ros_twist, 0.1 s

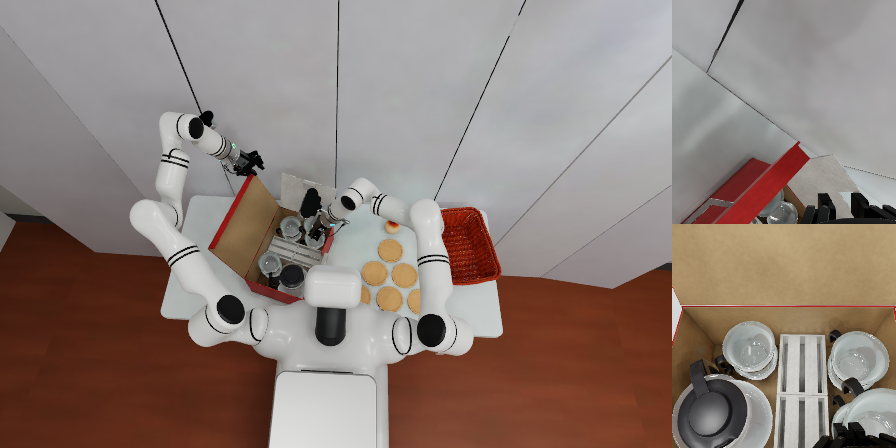R 380 91 185, 7 41 -91, 98 -19 -1, 5. L 483 258 391, 31 -30 -90, 52 -75 42, 22. Camera -180 -20 1355, 46 3 -89, 7 -100 1

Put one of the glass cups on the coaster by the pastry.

right_twist: {linear: {x: -0.073, y: -0.187, z: 0.049}, angular: {x: 0.00, y: 0.00, z: 0.00}}
right_gripper: {position: 0.000}
left_twist: {linear: {x: 0.000, y: 0.000, z: 0.000}, angular: {x: 0.00, y: 0.00, z: 0.00}}
left_gripper: {position: 0.022}
